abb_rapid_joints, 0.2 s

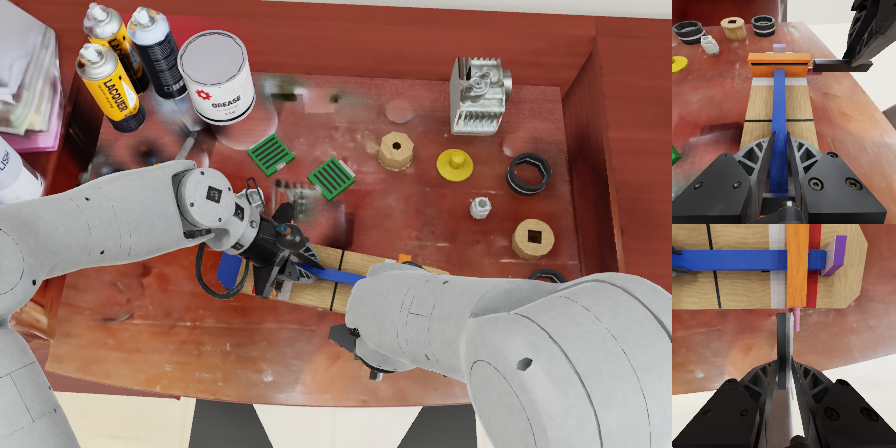R joints -122 98 115 -127 -146 13 -17, 268 -67 61, 0 1 -100, -16 -99 -1, 17. L joints 158 60 -120 -92 -76 -12 -38, 397 32 44, -10 -65 -75, -99 15 0, 18. Camera 103 -12 972, 38 2 -93, 6 -100 0
T_ROB_R: MoveAbsJ [-121.6,98.0,114.9,-127.2,-146.3,13.5,-17.0], vmax, fine, tool0;
T_ROB_R: g_MoveTo 17.2;
T_ROB_L: MoveAbsJ [157.8,60.5,-120.0,-91.6,-75.7,-11.6,-37.7], vmax, fine, tool0;
T_ROB_L: g_MoveTo 17.8;

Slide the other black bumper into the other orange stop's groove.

T_ROB_R: MoveAbsJ [-122.0,98.0,114.5,-126.8,-146.6,13.8,-16.9], vmax, fine, tool0;
T_ROB_R: g_MoveTo 0.0;
T_ROB_L: g_MoveTo 0.0;
